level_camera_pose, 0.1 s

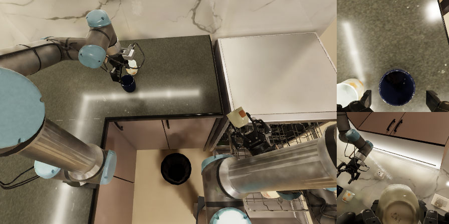R 225 633 276, -50 -29 81, 81 -48 33, 63. L -267 686 551, 0 100 0, -25 0 -97, 88. Camera 1662, -6 89 44, 100 7 0
R556658319450471581581452533063 L433671388500600500475500403088

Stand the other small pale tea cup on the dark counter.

R556658319450471581581452533022 L443672385507600493473495404088
